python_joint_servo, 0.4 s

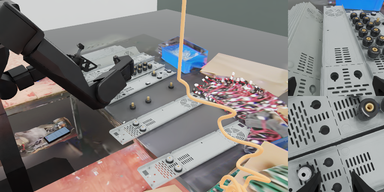R joints -39 7 34 -64 -27 52 65, 490 4 69, 13 46 -88, 98 -21 4, 40. L joints -5 -4 2 105 4 1 -32, 437 238 112, 93 3 -38, 4 -100 1, 99. Camera -131 -1038 687, 52 69 -50, 80 -60 -1
right.servo_j([-0.672, 0.125, 0.587, -1.110, -0.467, 0.907, 1.140])
right.gripper.move(0.040)
left.servo_j([-0.086, -0.068, 0.039, 1.834, 0.077, 0.017, -0.561])
left.gripper.move(0.099)

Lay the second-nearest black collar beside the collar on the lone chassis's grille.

right.servo_j([-0.631, 0.062, 0.447, -1.123, -0.331, 0.511, 1.098])
right.gripper.move(0.036)
left.servo_j([-0.091, -0.067, 0.039, 1.833, 0.077, 0.017, -0.554])
